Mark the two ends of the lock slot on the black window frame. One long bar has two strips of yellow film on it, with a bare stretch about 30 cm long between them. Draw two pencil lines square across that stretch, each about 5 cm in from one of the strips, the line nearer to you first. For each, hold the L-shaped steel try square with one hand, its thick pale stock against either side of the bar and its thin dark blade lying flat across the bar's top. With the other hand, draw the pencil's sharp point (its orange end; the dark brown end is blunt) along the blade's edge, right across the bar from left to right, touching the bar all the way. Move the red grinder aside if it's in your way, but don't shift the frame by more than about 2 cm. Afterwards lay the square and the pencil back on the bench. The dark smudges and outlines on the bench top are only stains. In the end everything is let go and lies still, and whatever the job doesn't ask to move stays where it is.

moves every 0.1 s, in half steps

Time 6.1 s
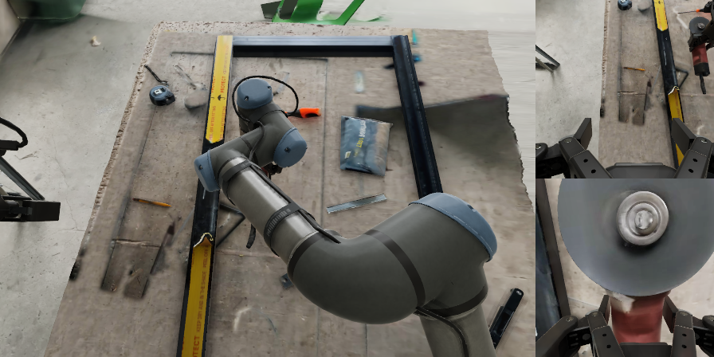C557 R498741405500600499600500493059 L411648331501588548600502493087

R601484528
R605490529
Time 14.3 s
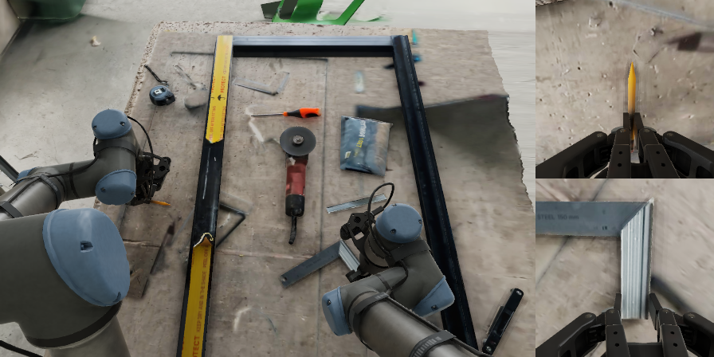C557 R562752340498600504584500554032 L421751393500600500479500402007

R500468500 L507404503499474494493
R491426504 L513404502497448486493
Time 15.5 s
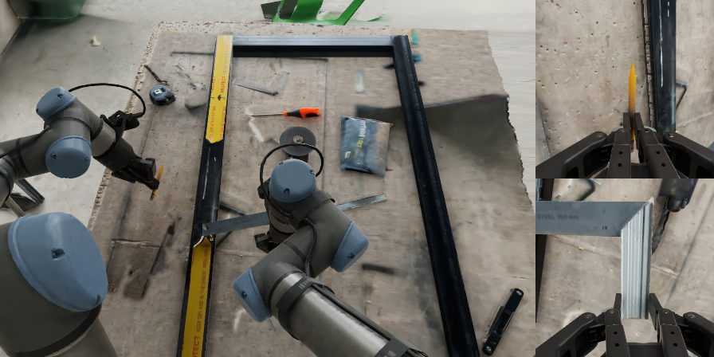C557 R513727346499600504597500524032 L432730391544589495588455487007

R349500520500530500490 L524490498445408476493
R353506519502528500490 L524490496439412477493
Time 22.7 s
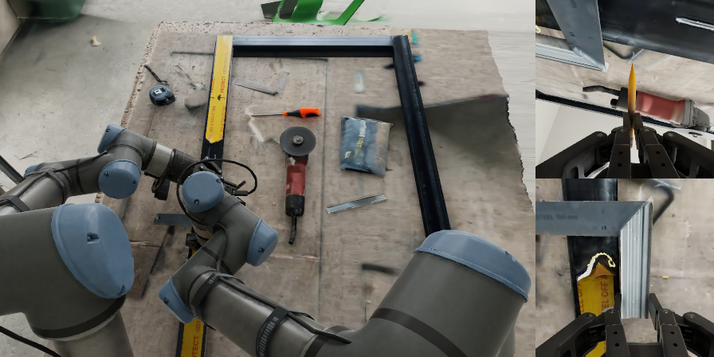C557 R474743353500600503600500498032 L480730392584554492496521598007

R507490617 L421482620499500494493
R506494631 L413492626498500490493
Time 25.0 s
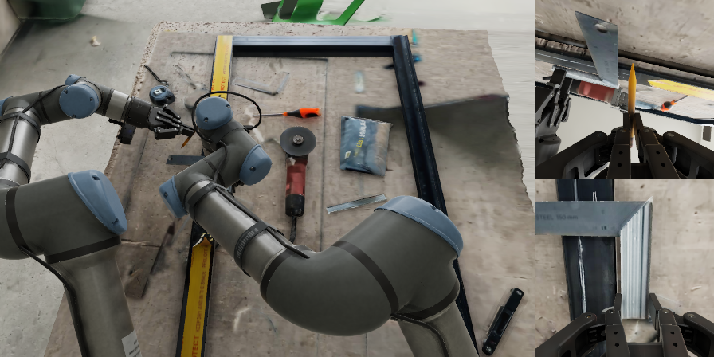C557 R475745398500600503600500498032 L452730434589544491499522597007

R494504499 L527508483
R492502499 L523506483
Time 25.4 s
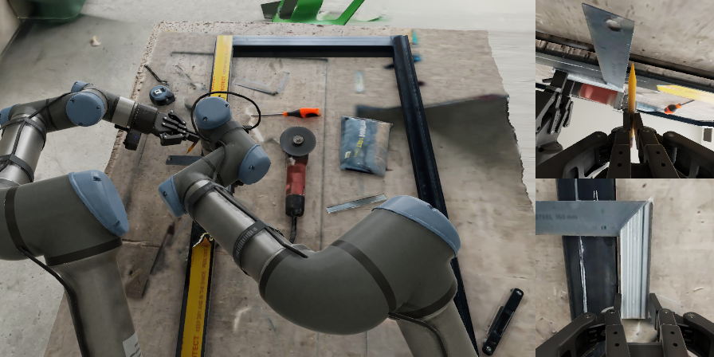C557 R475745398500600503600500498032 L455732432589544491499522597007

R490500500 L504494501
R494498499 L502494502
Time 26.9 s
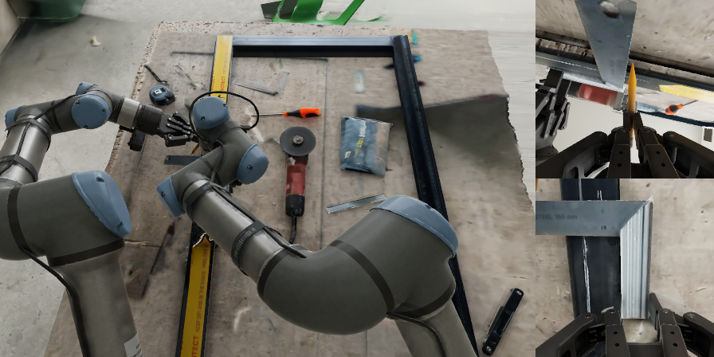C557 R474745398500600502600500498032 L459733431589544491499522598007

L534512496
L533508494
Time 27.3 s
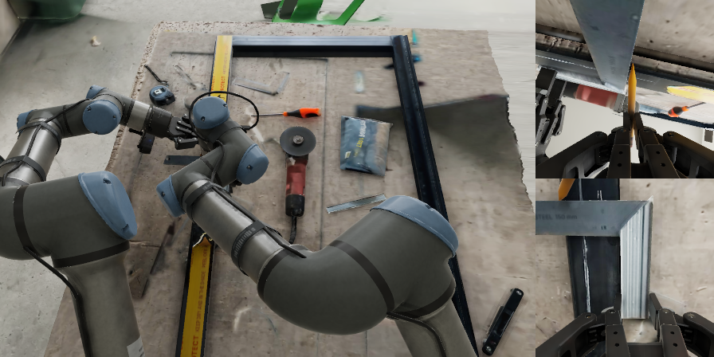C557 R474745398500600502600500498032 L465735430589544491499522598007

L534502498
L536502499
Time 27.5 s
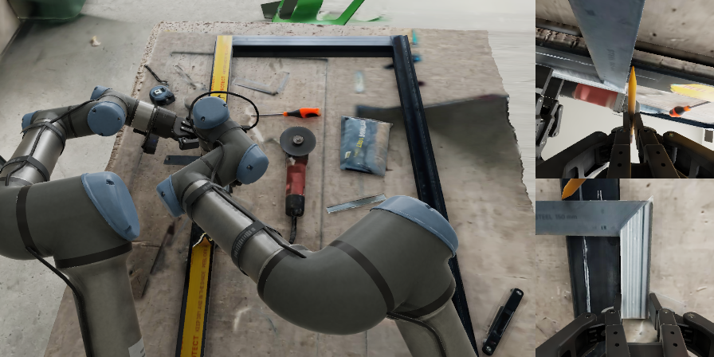C557 R474745398500600502600500498032 L468735430589544491499522598007

L536502499
L535502500
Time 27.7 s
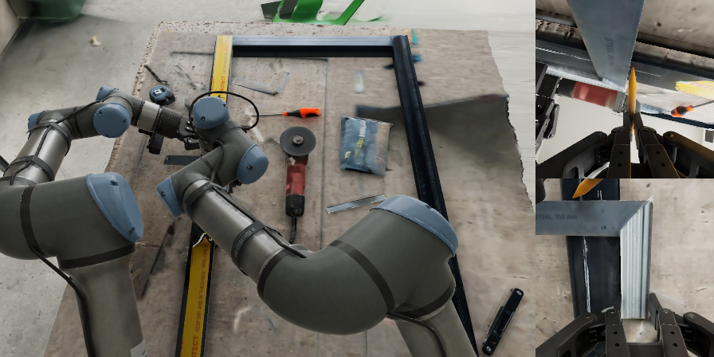C557 R474745398500600502600500498032 L471735430589544491499522598007

L534502498
L534500498
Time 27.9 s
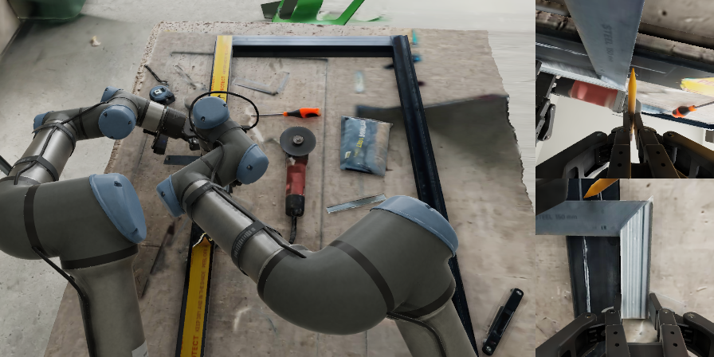C557 R474745398500600502600500498032 L474735430589544491499522598007

L534500498
L535502500
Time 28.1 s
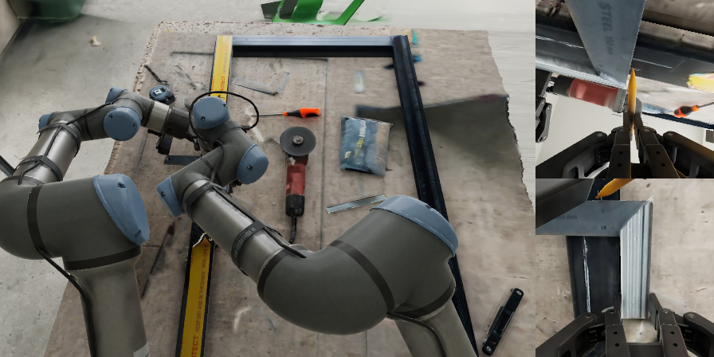C557 R474745398500600502600500498032 L477735430589544491499522598007

L535502500
L533502500
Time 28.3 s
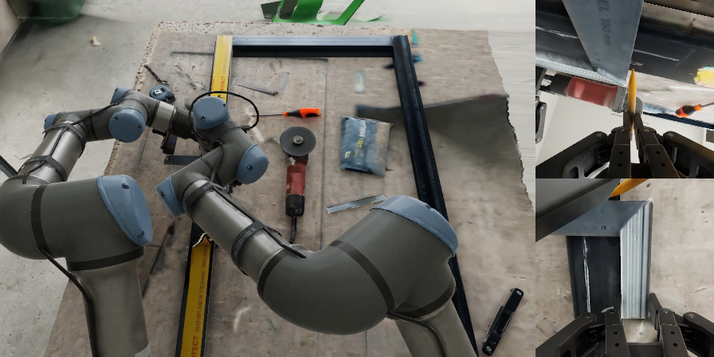C557 R474745398500600502600500498032 L480735430589544491499522598007

L530502498
L528502499
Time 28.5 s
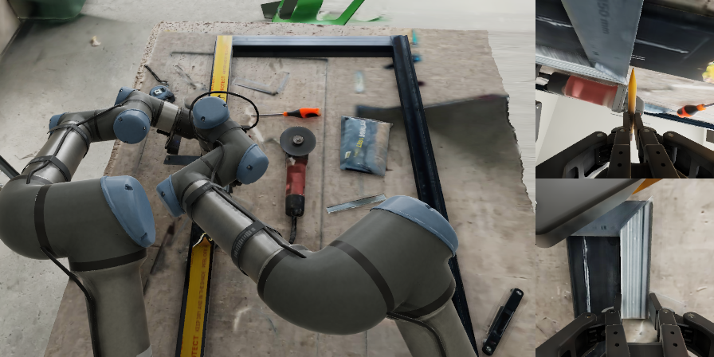C557 R474745398500600502600500498032 L483736430589544491499522598007

L520496510
L511490524
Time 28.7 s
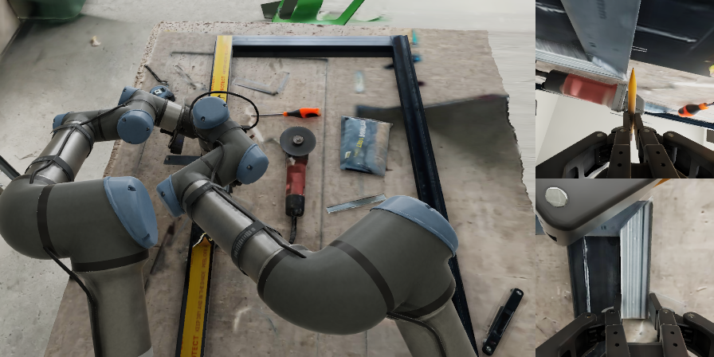C557 R474745398500600502600500498032 L485735431589544491499522598007

L504488532
L502492530
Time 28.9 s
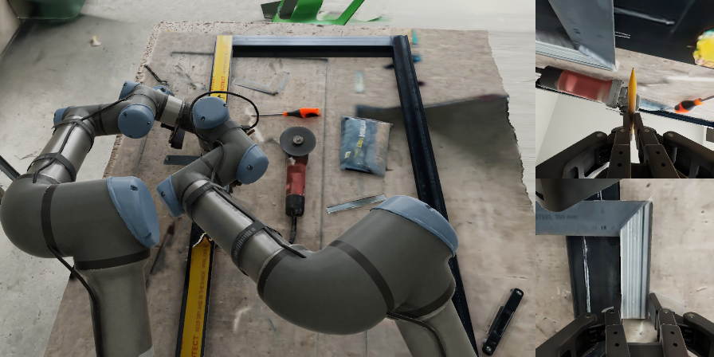C557 R474745398500600502600500498032 L485733434589544491499521598007

L501496518
L501502506
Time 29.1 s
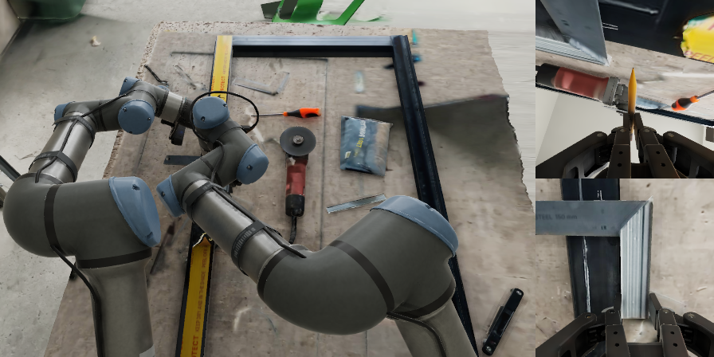C557 R474745398500600502600500498032 L485732436589544491499521598007

L500504498
L500504498
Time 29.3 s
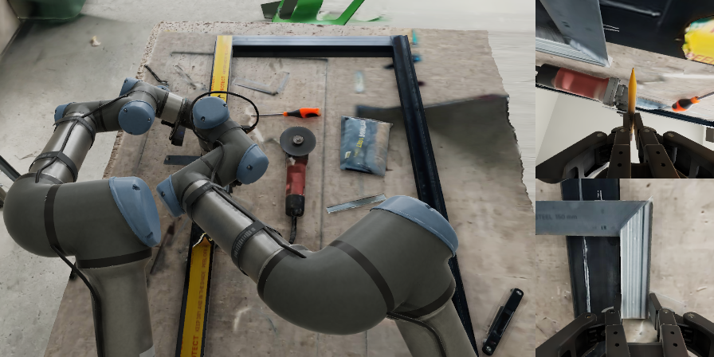C557 R474745398500600502600500498032 L485733436589544491499522598007

hold
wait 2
R508490501 L489496504
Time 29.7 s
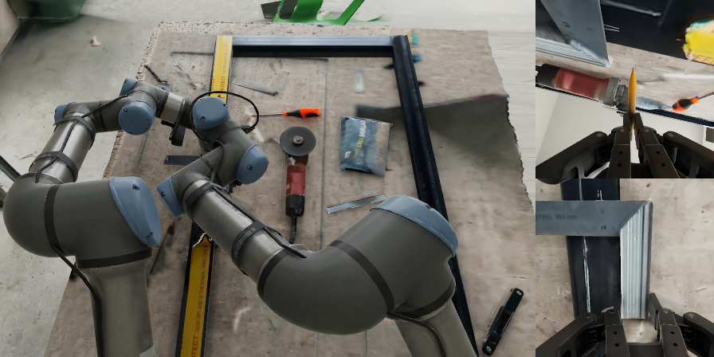C557 R474745398500600503600500498032 L485733436589544491499522598007

R516478499 L477490506
R519444492 L440486505502500510493
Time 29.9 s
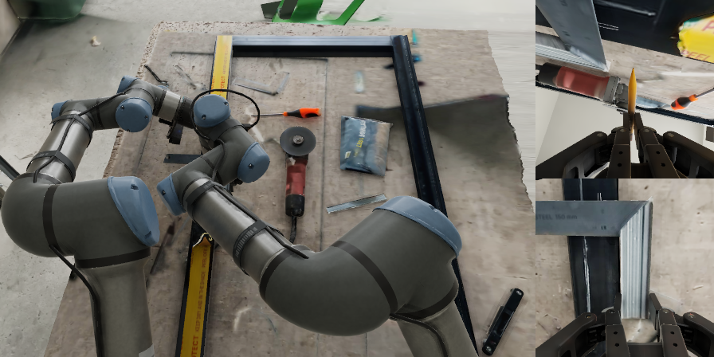C557 R475742398500600503600500499032 L483732436589545491499522598007

R520420486 L412488498504500522493
R530414456 L382498479508498545493
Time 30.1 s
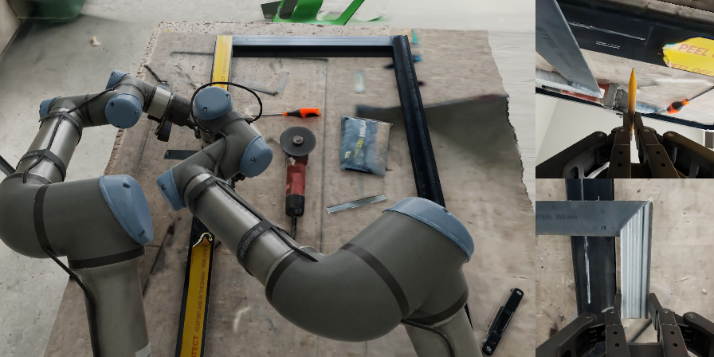C557 R476735396500600503600500499032 L474731436585552492497520598007

R544424429 L373508462512496563493
R564456395 L363516450514496575493
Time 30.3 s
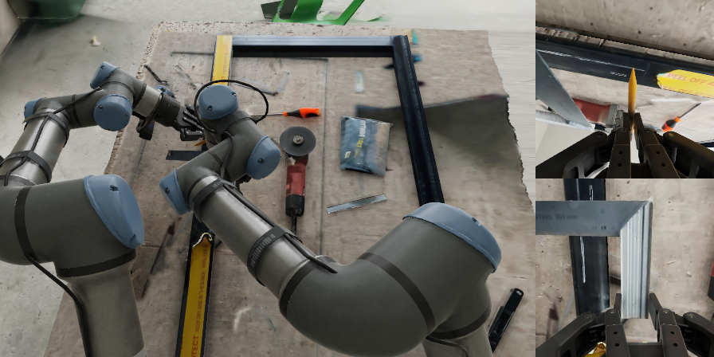C557 R481728389500600503600500499032 L462732432572570495492515599007

R572478381 L361516451514496575493
R578498372 L374534456512496567493
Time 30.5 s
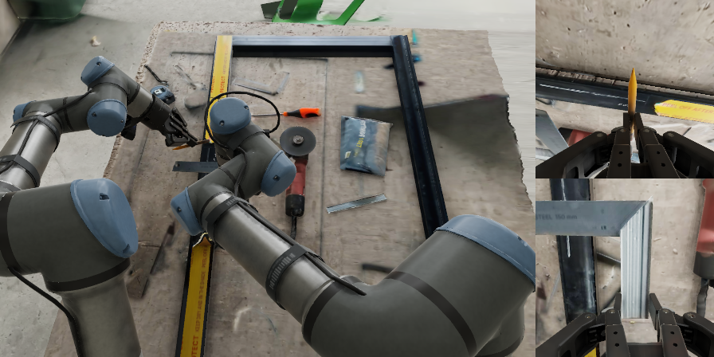C557 R487727377500600502600500499032 L450734427553585499488508599007

R576498372 L389548462511496559493
R576500372 L428574475507498537493
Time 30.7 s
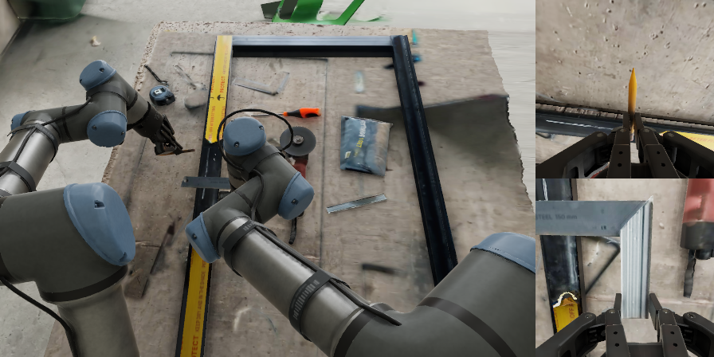C557 R494727365500600502600500499032 L440739424538593503486503599007

R576498372 L459588485504498522493
R576500372 L489578496501498508493
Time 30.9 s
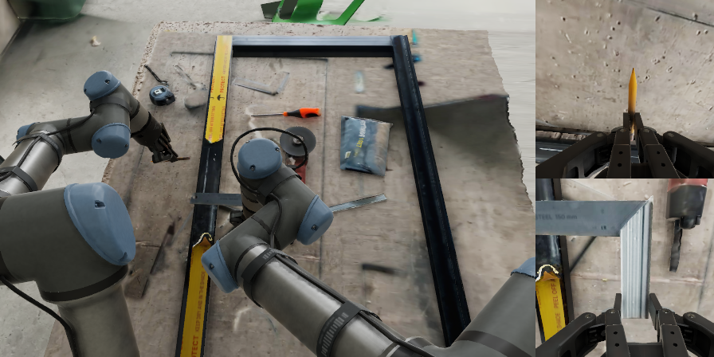C557 R501727353500600502600500499032 L437747423532595504486500599007

R576500372 L495558495
R578508372 L502528498
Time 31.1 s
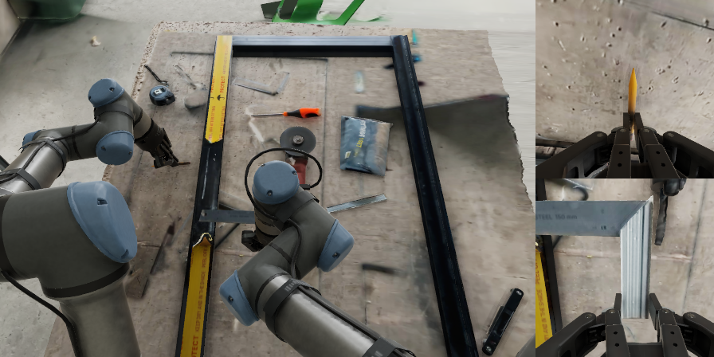C557 R508727341500600502600500499032 L437751423531595505485500599007

R576512374 L500514498
R569546388 L500506498
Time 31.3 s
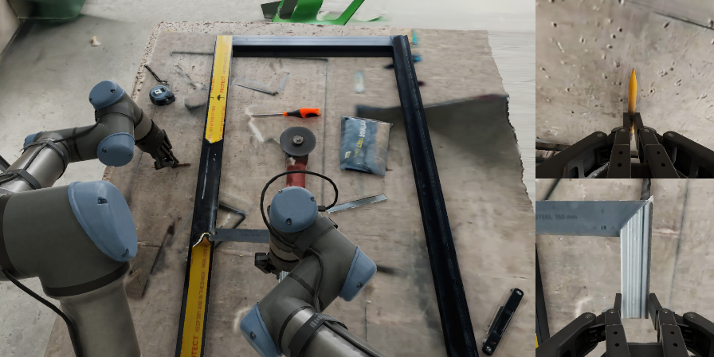C557 R515729330500600503600501499032 L437752423531595505485500599007

R559574402 L500504498
R539604438
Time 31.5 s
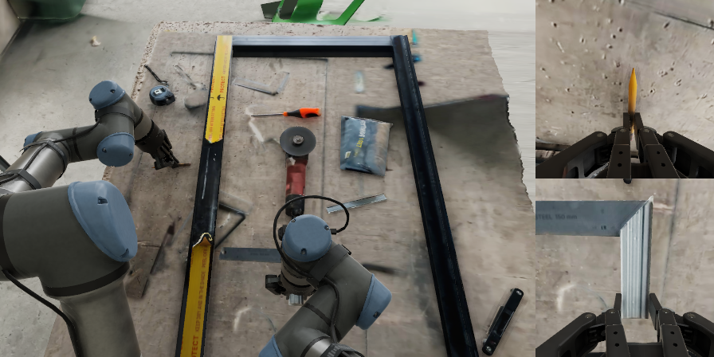C557 R520736321499600503600501499032 L437752423531595505485500599007

R524610465
R510588490
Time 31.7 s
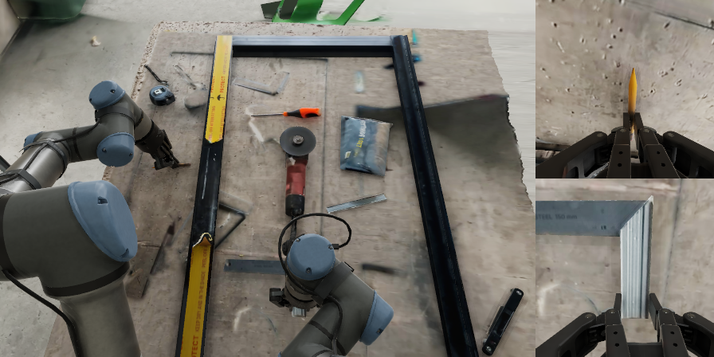C557 R521744319499600503600501499032 L437752423531595505485500599007

R507562495
R502526500
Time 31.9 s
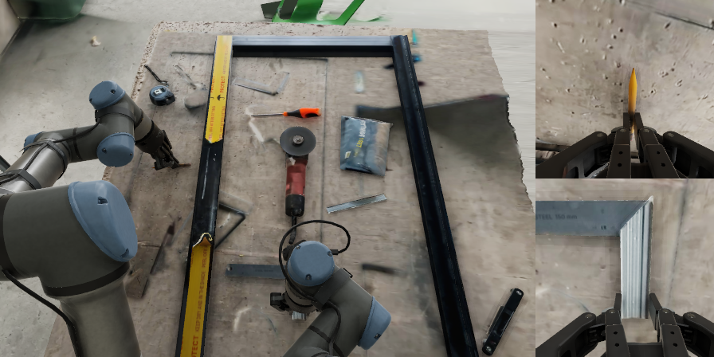C557 R521750319499600503600501499032 L437752423531595504485500599007

R504514499
R504502499
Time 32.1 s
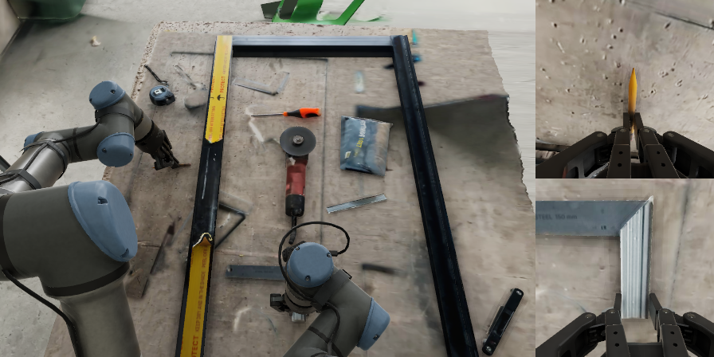C557 R521751319500600503600500499032 L437752423531595504485500599007

R504502499
R504502499
R504502499
R504502499
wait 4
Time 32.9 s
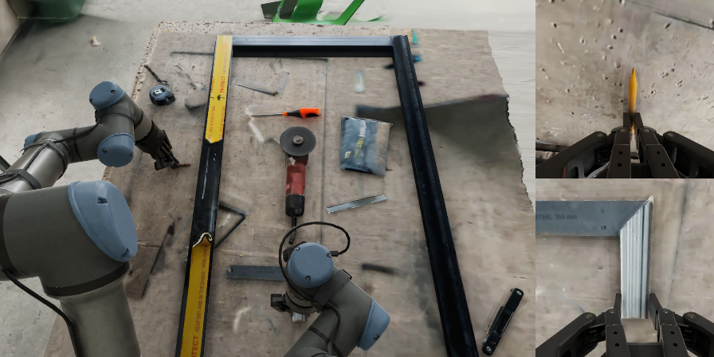C557 R522751319500600503600500498032 L437752423531595504485500599007

R500500498498500498533 L500500500500500500532
R500500498498500498533 L500500498500500500532
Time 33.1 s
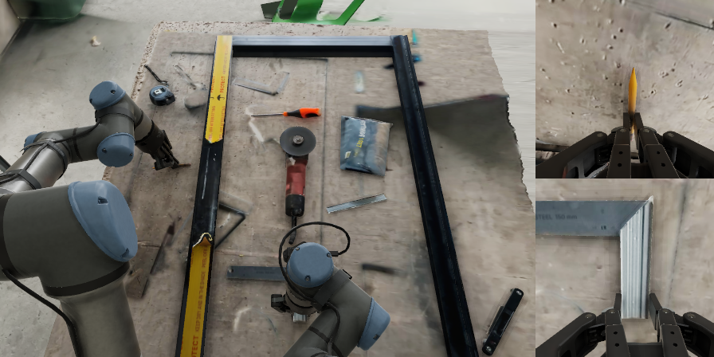C557 R522751318501600502600500498036 L437752422531595504485500599013

R498500498500500500533 L500500498500500500532
R498500500500500502525 L500498500500500500520
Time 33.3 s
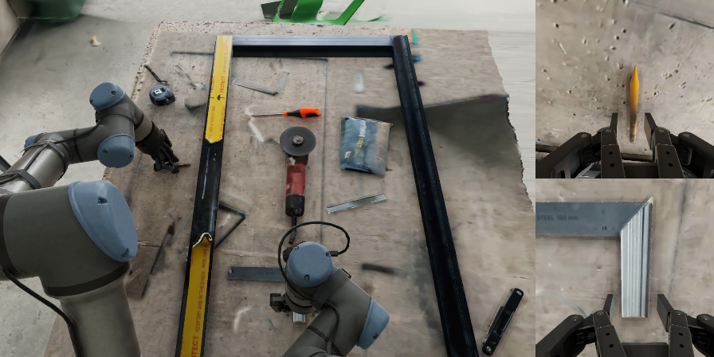C557 R522751318501600502600499498052 L437753422531595504485501599031

R498500500500500500514 L499494504502500500507
L499494504
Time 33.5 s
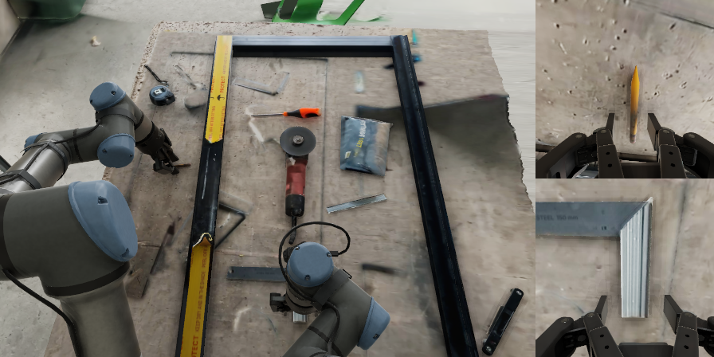C557 R522751318501600502600499498065 L437753422531595504485501599039

R498484500 L499478504
R498468500 L498464502
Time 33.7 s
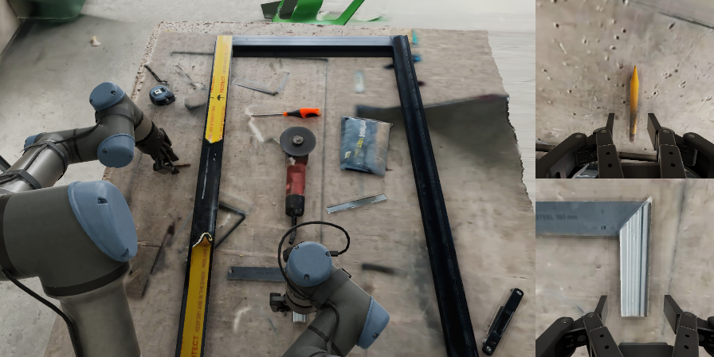C557 R522750318501600501600499498065 L437752422531595504485501599039

R496426501 L498422502
R496396501 L499390506
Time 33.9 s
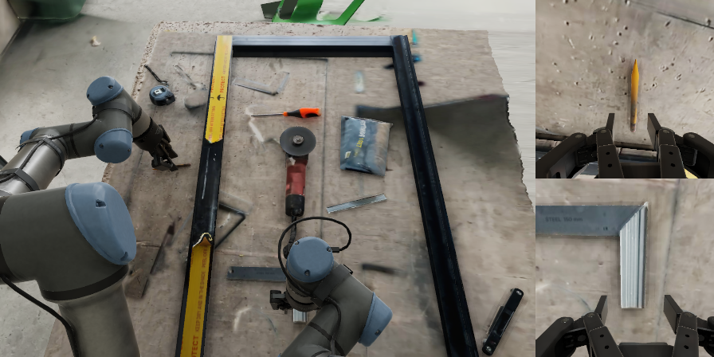C557 R522746318501600501600499498065 L437748422532595503485501599039

R496376501 L499368506
R498378500 L499368506
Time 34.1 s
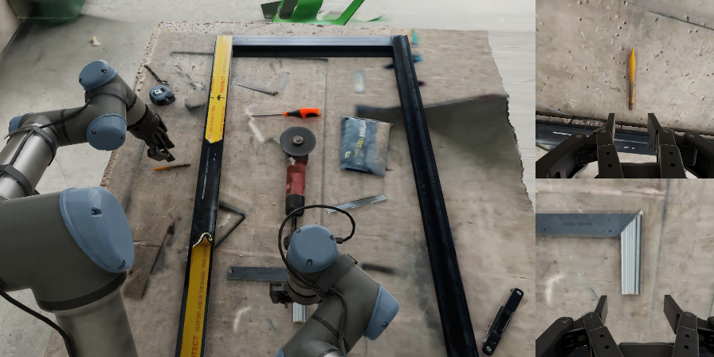C557 R522732318501600501600499498065 L437734422532595504485501599039

R496406501 L499398504
R496434501 L499426504
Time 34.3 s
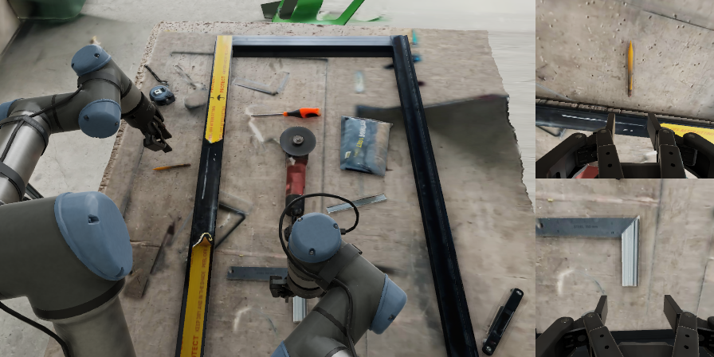C557 R522725318501600502600499498065 L437726422531595504485501599039

R498472500 L498464502
R498486500 L499478504
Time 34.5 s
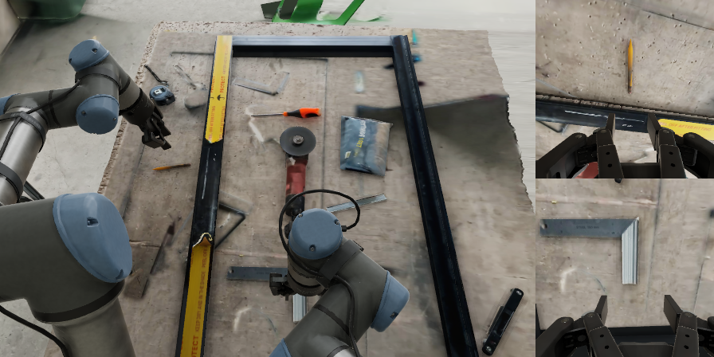C557 R522722318501600502600499498065 L437723422532595504485501599039

L499490504
L499490504
L499490504
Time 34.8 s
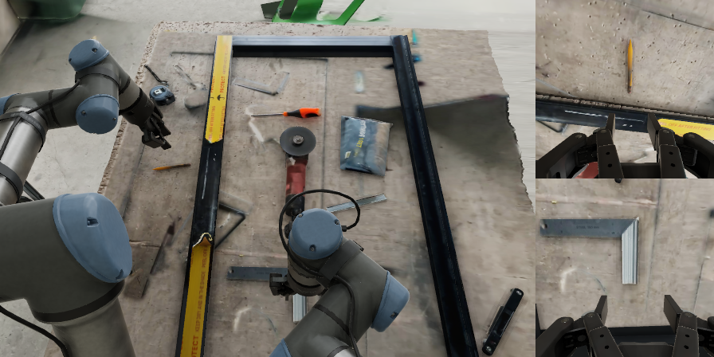C557 R522722318501600502600499498065 L437723422531595504485501599039

L500492502
L500494502
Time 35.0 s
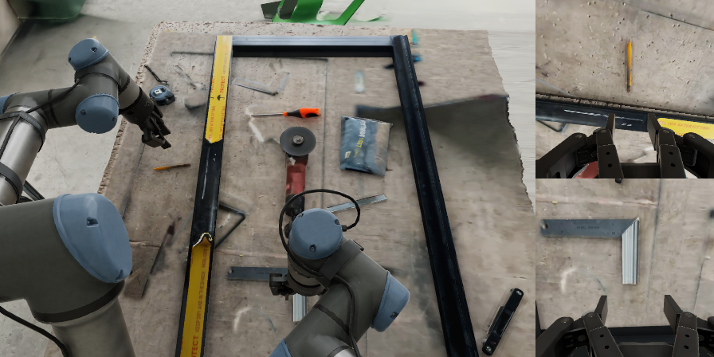C557 R522721318501600502600499498065 L437723422531595504485500599039

L500496502
hold
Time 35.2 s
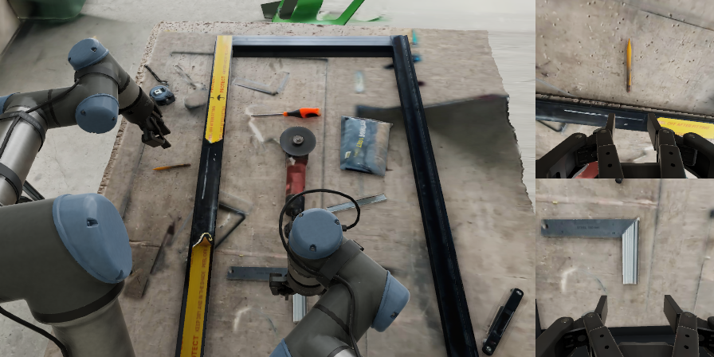C557 R522721318501600502600499498065 L437722422531595504485500599039

hold
hold
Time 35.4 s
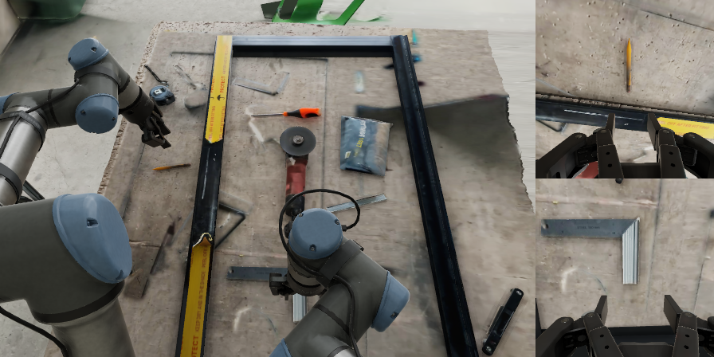C557 R522721318501600502600499498065 L437722422531595504485500599039

hold
hold
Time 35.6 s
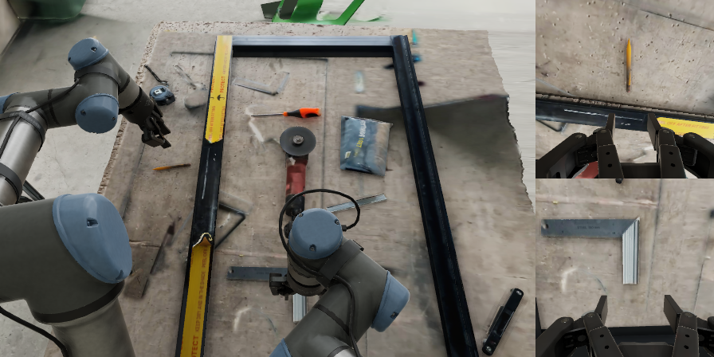C557 R522721318501600502600499498065 L437722422531595504485500599039

hold
hold
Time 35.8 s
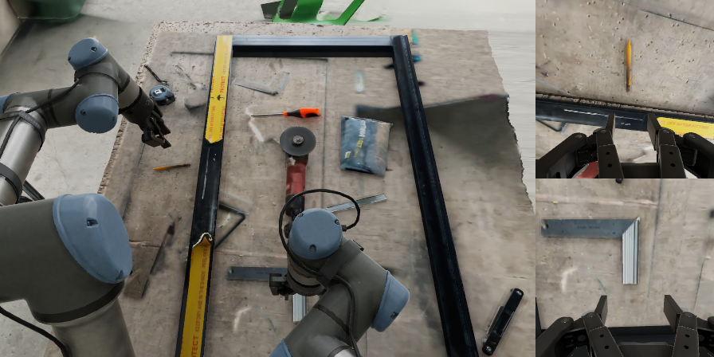C557 R522721318501600502600499498065 L437722422531595504485500599039

hold
hold
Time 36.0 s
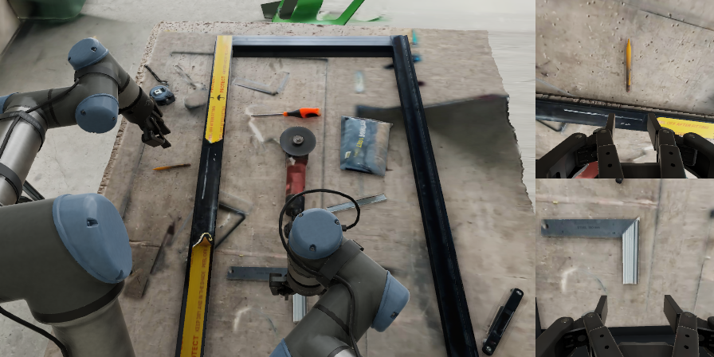C557 R522721318501600502600499498065 L437722422531595504485500599039

hold
hold
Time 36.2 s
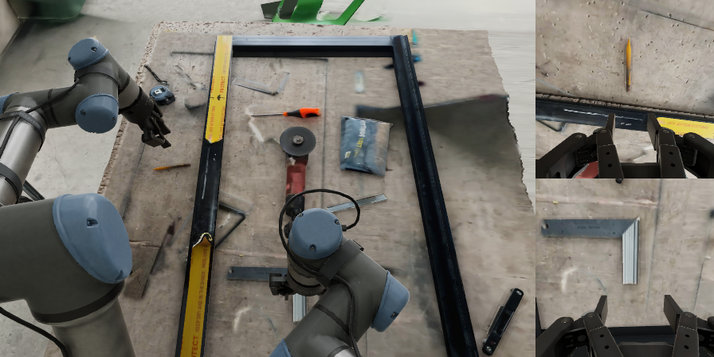C557 R522721318501600502600499498065 L437722422531595505485500599039

done
